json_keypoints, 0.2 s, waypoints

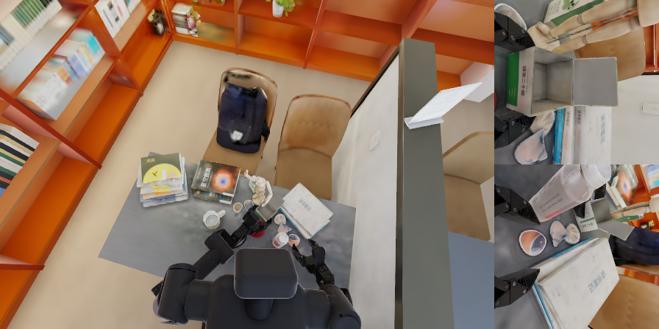R 233 -224 78, 67 30 -68, 38 -92 -3, 73. L 376 -38 26, 66 -56 -50, -64 -77 0, 83. Camera 79 45 1292, 41 3 -91, 9 -100 1
{"right": {"points": [152.4, -260.2, 159.0, 215.5, -181.2, 79.3, 251.1, -267.5, 76.7]}, "left": {"points": [296.0, 28.8, 85.4, 342.2, -77.9, 25.7, 408.8, 1.3, 25.5]}}

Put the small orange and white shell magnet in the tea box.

{"right": {"points": [131.1, -238.8, 115.3, 198.6, -164.1, 35.0, 229.9, -252.2, 33.8]}, "left": {"points": [295.3, 28.5, 85.9, 343.0, -77.0, 26.5, 407.6, 0.5, 26.3]}}
